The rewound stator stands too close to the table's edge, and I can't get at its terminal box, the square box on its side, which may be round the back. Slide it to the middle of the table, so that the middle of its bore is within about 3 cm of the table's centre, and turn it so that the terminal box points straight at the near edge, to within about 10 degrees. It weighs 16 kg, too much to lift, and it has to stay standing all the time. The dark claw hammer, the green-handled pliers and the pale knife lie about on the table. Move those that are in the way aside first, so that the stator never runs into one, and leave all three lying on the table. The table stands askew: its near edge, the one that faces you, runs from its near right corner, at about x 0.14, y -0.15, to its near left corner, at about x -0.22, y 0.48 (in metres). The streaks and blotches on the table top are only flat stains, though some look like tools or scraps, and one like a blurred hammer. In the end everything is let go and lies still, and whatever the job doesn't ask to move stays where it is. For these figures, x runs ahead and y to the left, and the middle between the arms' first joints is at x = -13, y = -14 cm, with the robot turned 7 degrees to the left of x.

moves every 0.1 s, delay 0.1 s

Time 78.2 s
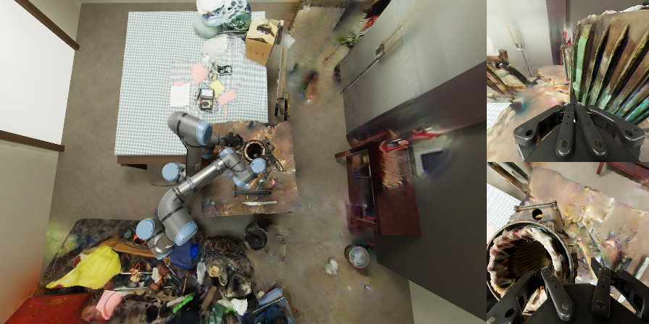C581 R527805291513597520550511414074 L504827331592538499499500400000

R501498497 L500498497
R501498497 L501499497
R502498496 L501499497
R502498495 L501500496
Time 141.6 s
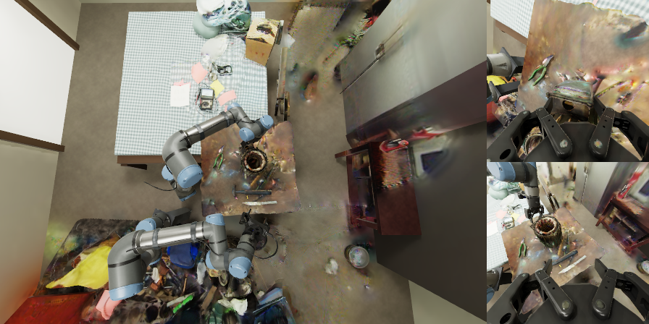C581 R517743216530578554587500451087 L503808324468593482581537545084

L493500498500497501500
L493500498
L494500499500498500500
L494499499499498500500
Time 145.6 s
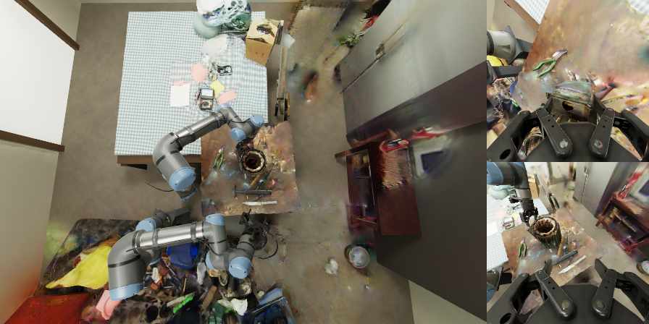C581 R517743216530578554587500451087 L494808320473593475568537563084

L495499497
L496499498499499501500
L496499498
L497500498
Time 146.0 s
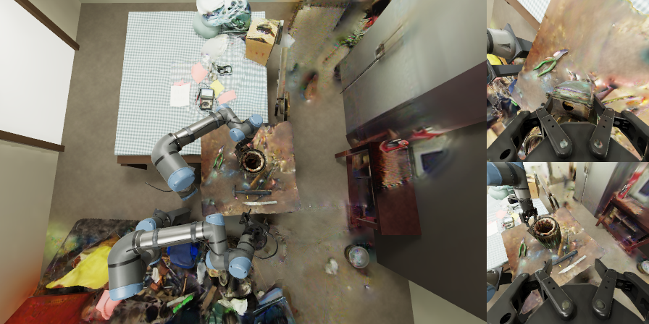C581 R517743216530578554587500451087 L493808320473593474567537564084

L497500498
L497500498
L497500499
L497500499
L497500498
L497500498
L497500498
L497500499
L497500499
L497500498
L497500498
L497500498
L496500498
L495500498
L494500497
L494500497500499501500
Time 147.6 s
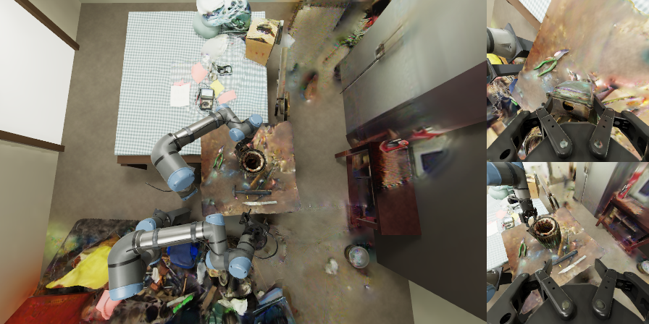C581 R517743216530578554587500451087 L493808320474593474567537564084

L494500497
L495500497
L494500497
L494500497
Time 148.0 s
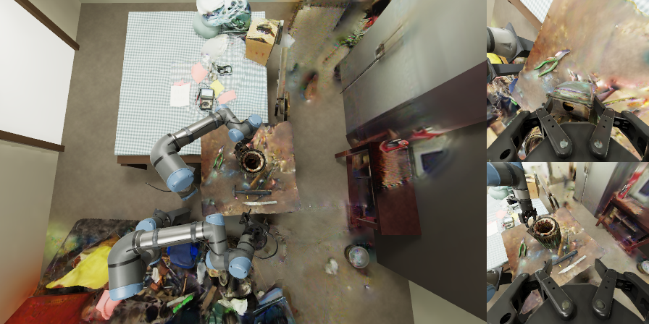C581 R517743216530578554587500451087 L492808319474593474566537565084

L494500496
L495500496499499500500
L494500496
L495500496
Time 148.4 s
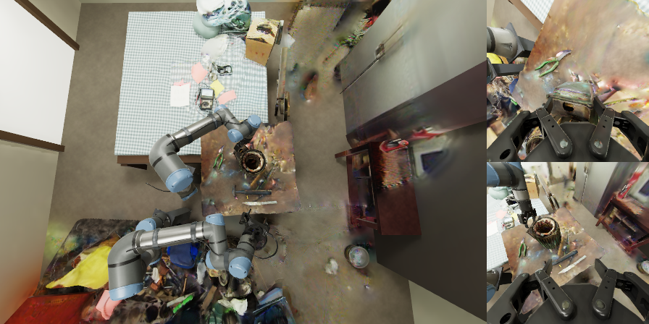C581 R517743216530578554587500451087 L491808319474593474566537565084

L494500497499499501500
L495500497
L494500496499498501500
L494500496500498501500
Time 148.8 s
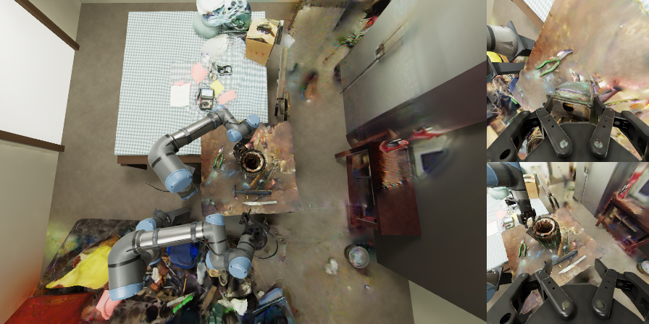C581 R517743216530578554587500451087 L490808318474593473565537566084

L494500496500497501500
L495500496
L495500496499498501500
L494500496499498501500
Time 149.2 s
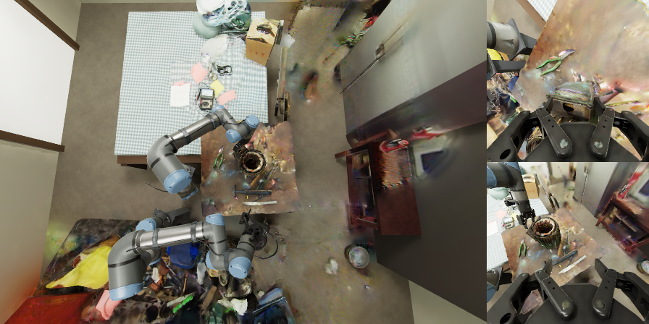C581 R517743216530578554587500451087 L489808317475593473563537568084

L494500496
L494500496499498501500
L495500496499498500500
L495500496499497500500
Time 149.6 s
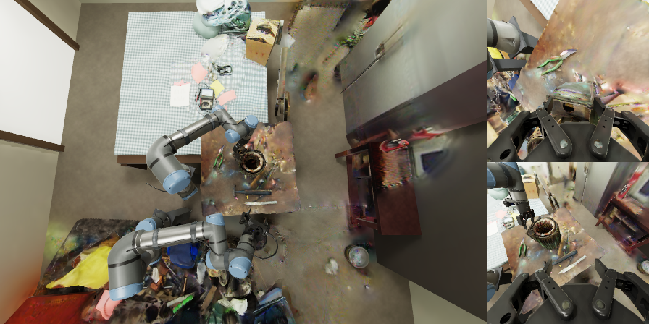C581 R517743216530578554587500451087 L488808317475593472562537569084

L494500496
L495500496500498501500
L495500496
L495500497500498501500
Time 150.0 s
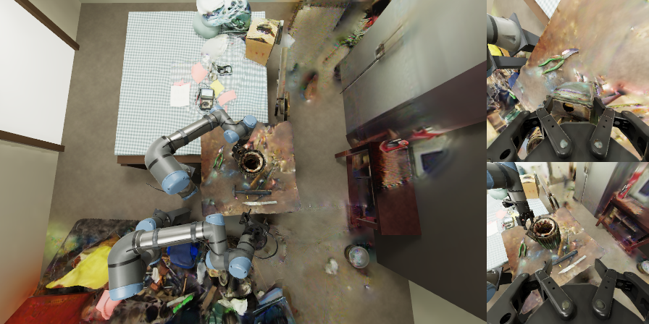C581 R517743216530578554587500451087 L487808316476593472560537571084

L494500496499498501500
L495500496499497501500
L495500496
L495500496500498500500
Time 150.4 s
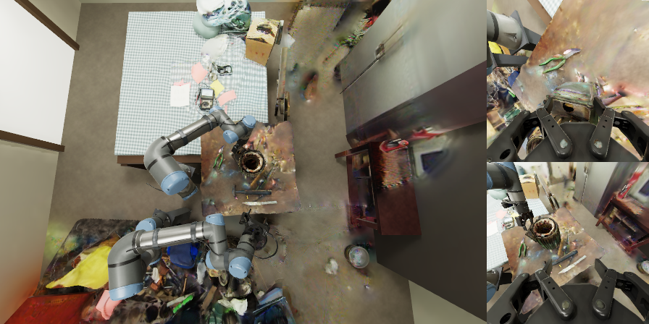C581 R517743216530578554587500451087 L486808315477593471558537572084

L494500496500498500500
L495500496
L495500496499498501500
L495500496499498501500
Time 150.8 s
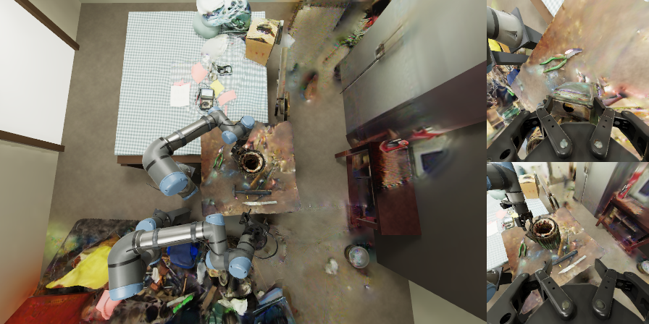C581 R517743216530578554587500451087 L485808315478593471557537574084

L495500496499497501500
L494500496
L495500496499498500500
L495500496500498500500
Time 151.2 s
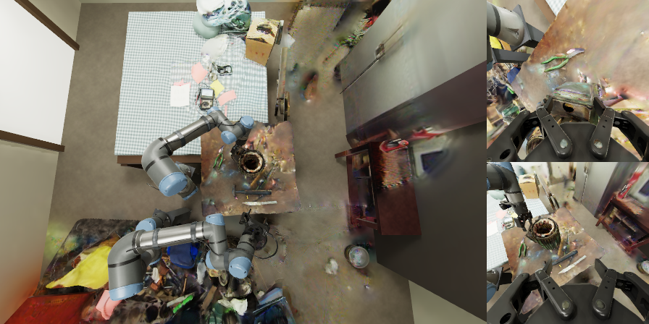C581 R517743216530578554587500451087 L485808314478593470554537575084

L495500496
L495500495500498501500
L495500495499498501500
L496500495
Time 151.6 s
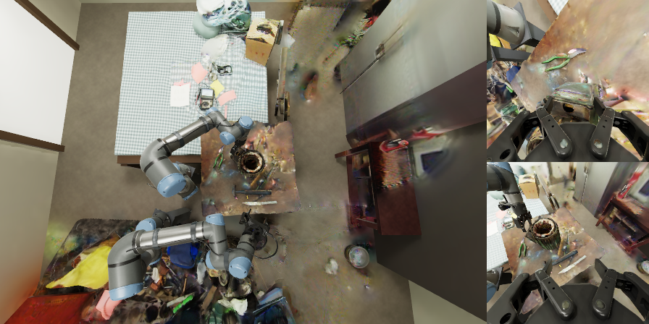C581 R517743216530578554587500451087 L484808313479593470553537577084

L495500495499498501500
L495500495499498501500
L495500495499497501500
L495500496
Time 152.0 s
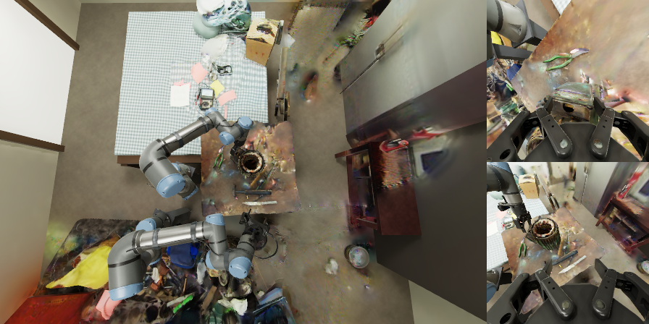C581 R517743216530578554587500451087 L483808312480593469551537578084

L495500496500498500500
L495500496500498500500
L496500496
L496500496499498501500
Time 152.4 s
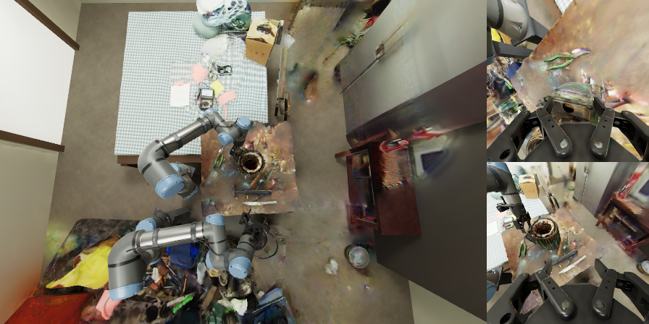C581 R517743216530578554587500451087 L482808312481593469549537579084

L496500496499498501500
L495500495499497501500
L495500495
L495500495499498500500
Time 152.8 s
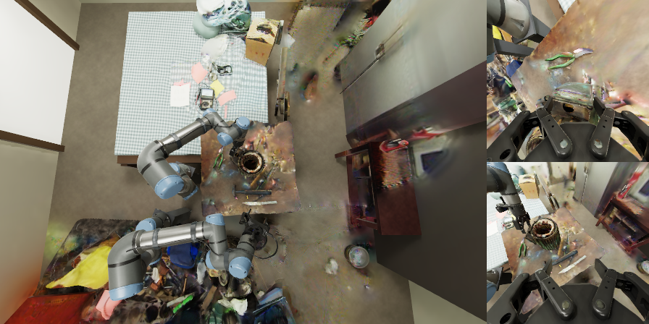C581 R517743216530578554587500451087 L481808311481593468546537580084

L496500495499498500500
L495500495
L496500495500498501500
L496500495500498501500
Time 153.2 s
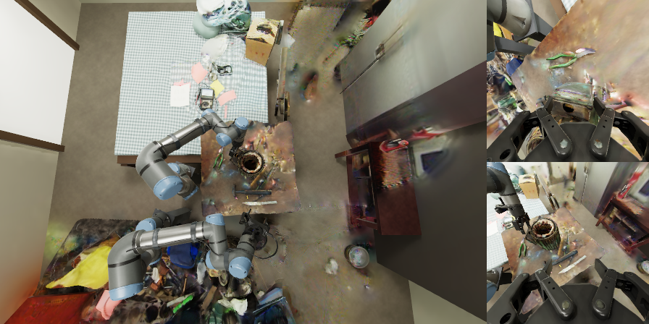C581 R517743216530578554587500451087 L481808310482593467545537581084

L496500495500497501500
L495500495
L496500495499498500500
L496500496
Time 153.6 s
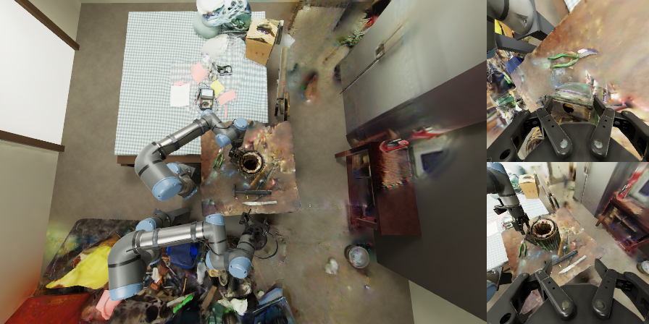C581 R517743216530578554587500451087 L480808309483593467542537583084

L497500496
L496500496499498500500
L496500496
L496500496
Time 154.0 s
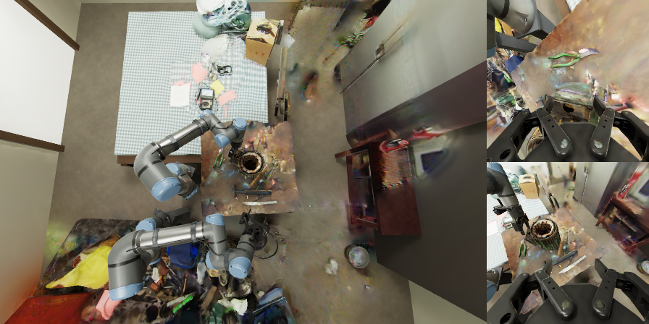C581 R517743216530578554587500451087 L479808309484593467541537583084

L497501496500499501500
L497501496
L497500496
L496500496499499501500
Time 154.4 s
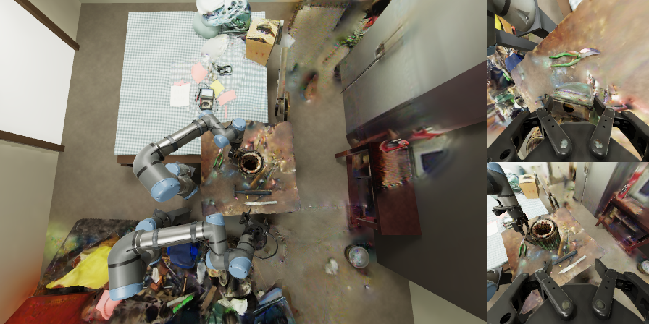C581 R517743216530578554587500451087 L479808308485593467540537584084

L496500495499498501500
L496500495
L496500495
L496500496499498500500
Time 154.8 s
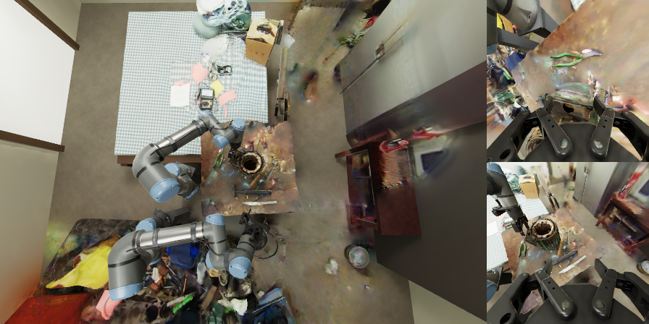C581 R517743216530578554587500451087 L479808308485593466538537585084

L497501496
L497501497
L498501498
L498500498
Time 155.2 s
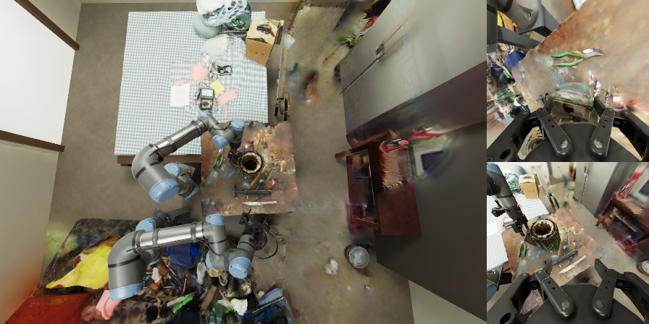C581 R517743216530578554587500451087 L478808307486593466537537585084

L498500498
L498500498
L498500498
L498500498
L498500498
L498500498
L498500498
L498500498
L498500498
L498500498
L497500496
L496500495
L495500494
L496500494499499501500
L496501494
L496501494499498501500
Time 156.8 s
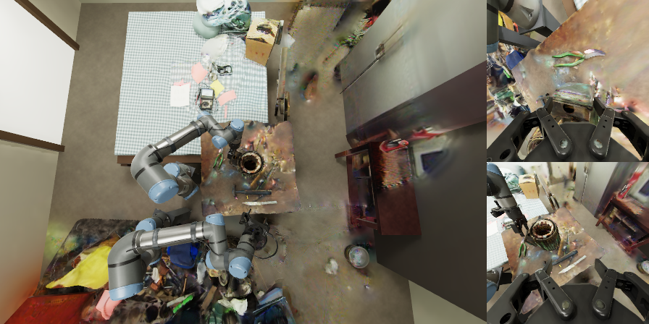C581 R517743216530578554587500451087 L477808306486593466536537586084

L496501493
L496500493
L496500493500499500500
L496500493
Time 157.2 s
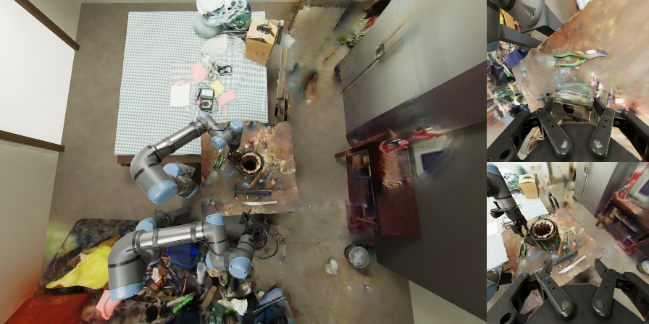C581 R517743216530578554587500451087 L477808305486593466534537586084

L496500494
L497500494499499500500
L497500493499498500500
L497500493
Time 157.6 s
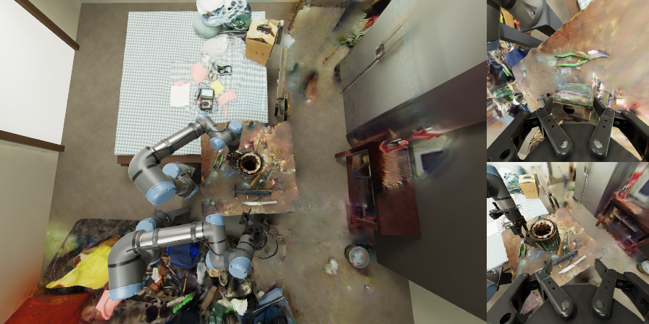C581 R517743216530578554587500451087 L476808304487593466533537587084

L497500494499498501500
L497500494499498501500
L496501494499497501500
L496501493
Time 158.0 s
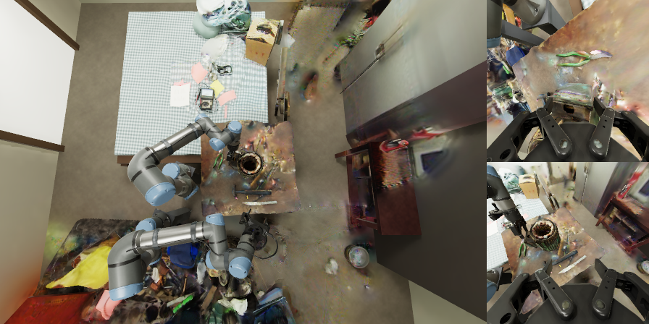C581 R517743216530578554587500451087 L475808303487593465531537588084

L496501493499497500500
L496500493
L496500493499497500500
L497500494
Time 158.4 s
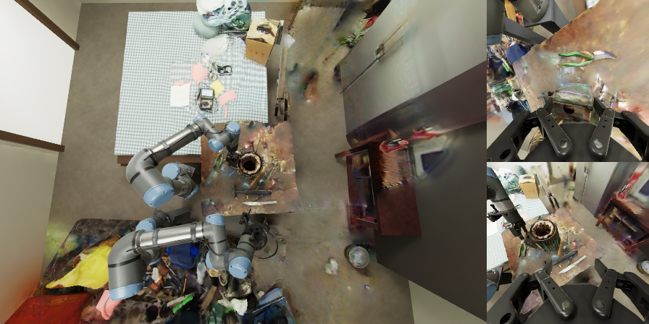C581 R517743216530578554587500451087 L475808301489593465528537589084

L497500494499497500500
L497500494
L497500494499497501500
L497501494
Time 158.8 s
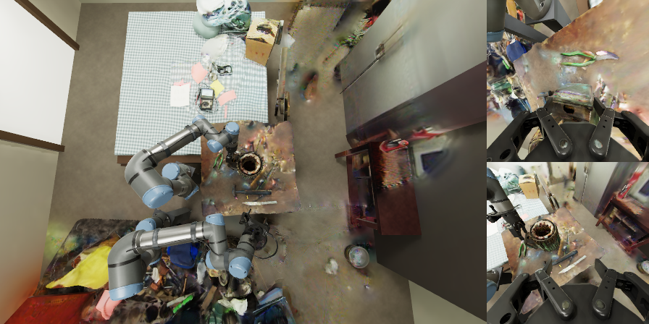C581 R517743216530578554587500451087 L474808300490593464526537589084

L497501494500497501500
L497501493
L497500493499498500500
L497500493499498500500
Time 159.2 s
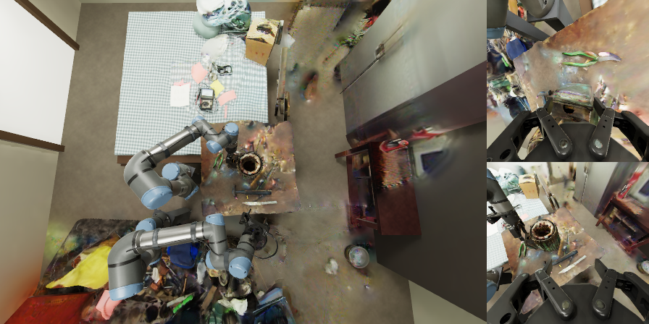C581 R517743216530578554587500451087 L474808299491593465523537590084

L497500493
L497501494499497500500
L497501494
L497500493499497500500
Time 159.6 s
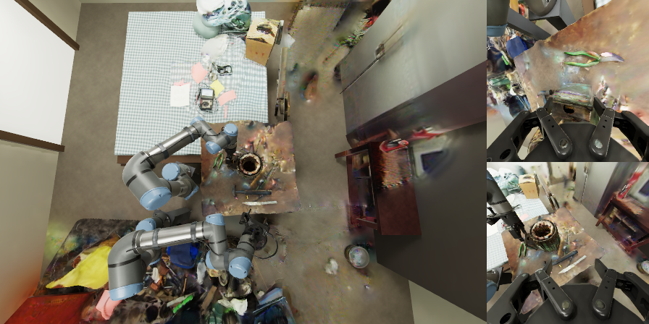C581 R517743216530578554587500451087 L473808298492593464521537591084

L500500500500500500500
hold
L503500507
L502499505
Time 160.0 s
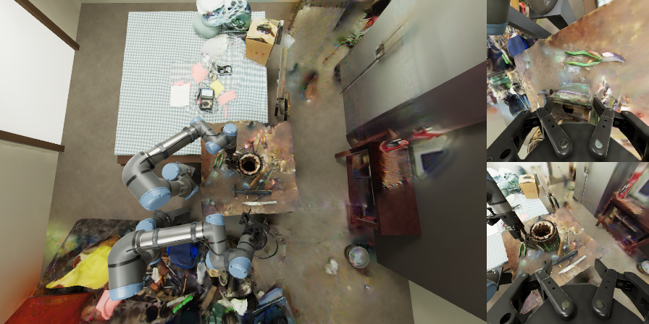C581 R517743216530578554587500451087 L473808298492593464520537591084

L501499504
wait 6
L503500497
L507499494499500501500
L506500493
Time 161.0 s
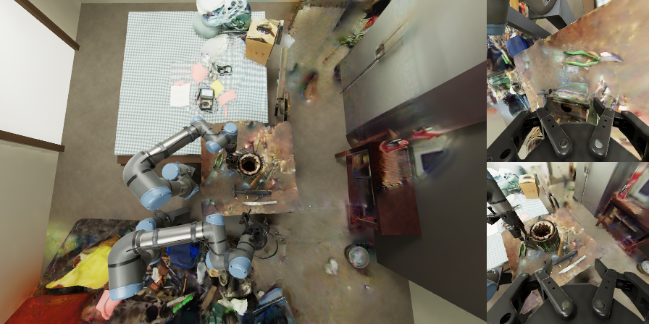C581 R517743216530578554587500451087 L474808299492593464520537591084

L503500496
L500501498
L500501498
L499501497
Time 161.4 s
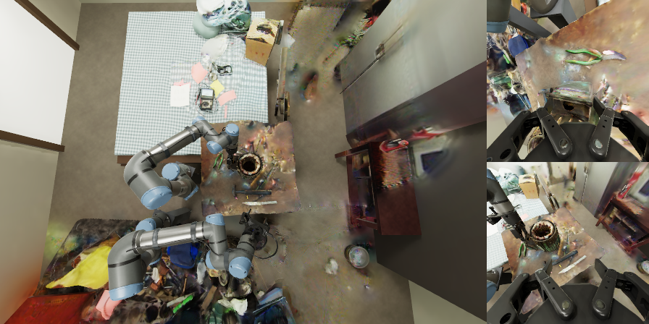C581 R517743216530578554587500451087 L475808297491593463520538590084

L499500496500499500500
L499500495500498500500
L498500494500497500500
L498500494
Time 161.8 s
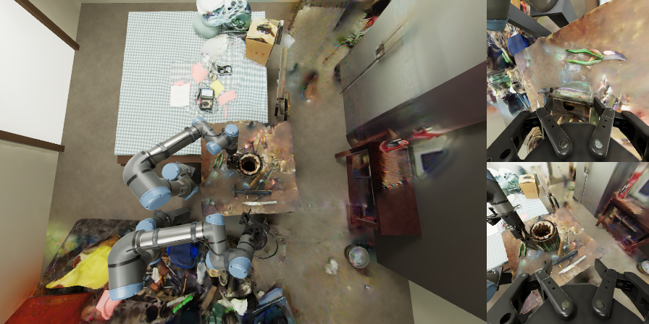C581 R517743216530578554587500451087 L475808297492593464518537591084

L498500494499498500500
L498500494499498500500
L498500493499497500500
L498500493
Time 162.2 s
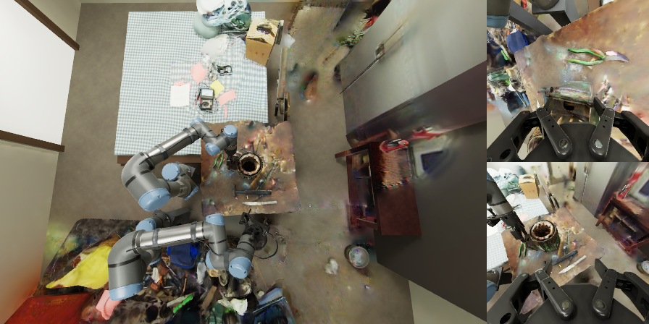C581 R517743216530578554587500451087 L474808296494593464516537592084

L498501494499498501500
L498501494499498501500
L498501493499497501500
L498501493
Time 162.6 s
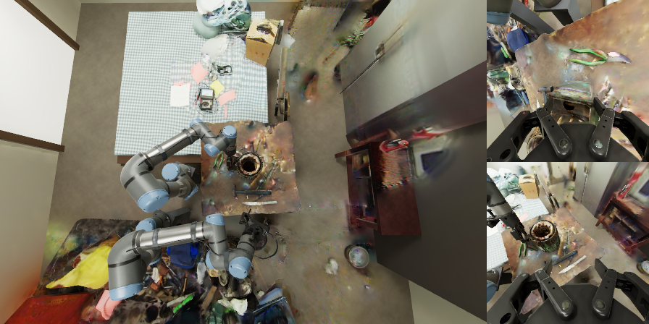C581 R517743216530578554587500451087 L474808295495593464513537592084

L498500493499498500500
L498500493499498500500
L498500492
L499501493499498500500
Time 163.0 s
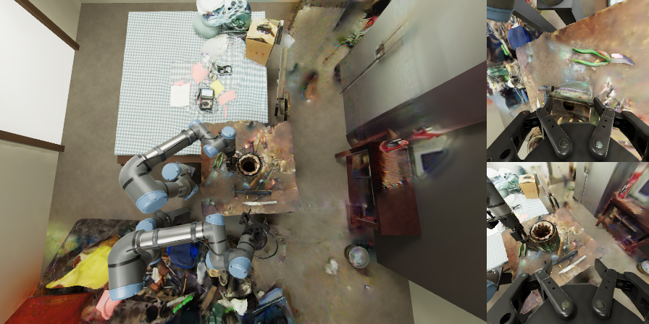C581 R517743216530578554587500451087 L473808293496593463510537592084

L499501493499498500500
L499501493499497500500
L498500493
L498500493499498501500
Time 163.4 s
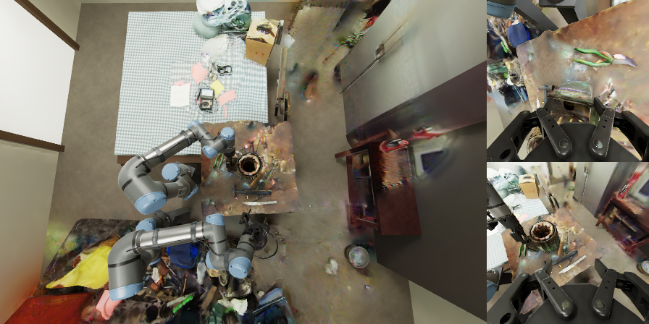C581 R517743216530578554587500451087 L473808292497593463508537593084

L498500493499498501500
L499501493499497501500
L499501493
L499501493499498500500
